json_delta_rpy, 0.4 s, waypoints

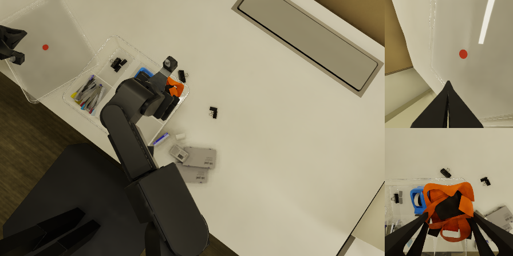R 523 -59 119, 33 0 -94, -1 -100 0, 73. L 431 412 53, 70 1 -71, -71 0 -70, 0. Camera 432 -232 832, 10 7 -99, 60 -80 0

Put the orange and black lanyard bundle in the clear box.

{"right": {"position": {"x": 5.3, "y": 2.7, "z": -24.1}, "rotation": {"roll": -1.3, "pitch": 0.8, "yaw": -0.5}, "grip": 0.59}, "left": {"position": {"x": 0.1, "y": -0.2, "z": -0.4}}}
